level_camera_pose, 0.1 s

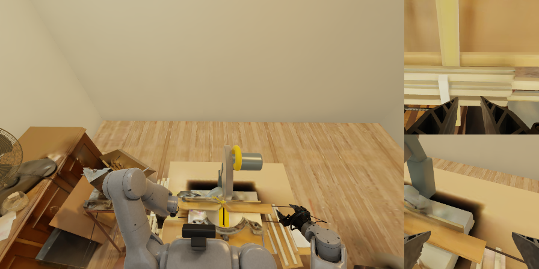R 403 940 316, -23 60 77, 95 -2 30, 78. L -276 1092 312, -34 94 1, 1 1 -100, 21. Camera 1239, -1 75 66, 100 2 0
R601735329477560577595498530078 L431773328466594501501501400021

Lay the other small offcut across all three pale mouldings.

L433775328468595501501501400021
